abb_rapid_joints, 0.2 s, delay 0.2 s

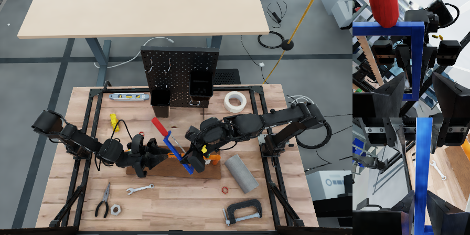R joints 12 84 78 -28 -9 47, -118 -36 292, -31 77 -56, 73 -19 -66, 13. L joints -20 92 38 73 -22 -37, -98 24 302, 3 -96 28, -73 17 67, 31. Camera -314 -31 1029, 45 2 -89, 0 -100 -3
T_ROB_R: MoveAbsJ [11.6,83.8,77.7,-27.9,-8.8,47.4], vmax, fine, tool0;
T_ROB_R: g_MoveTo 13.0;
T_ROB_L: MoveAbsJ [-20.1,91.8,37.8,72.6,-21.9,-37.2], vmax, fine, tool0;
T_ROB_L: g_MoveTo 31.3;

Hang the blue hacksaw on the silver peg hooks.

T_ROB_R: g_MoveTo 0.0;
T_ROB_L: MoveAbsJ [-18.6,93.5,39.8,72.4,-19.4,-37.6], vmax, fine, tool0;
T_ROB_L: g_MoveTo 32.1;
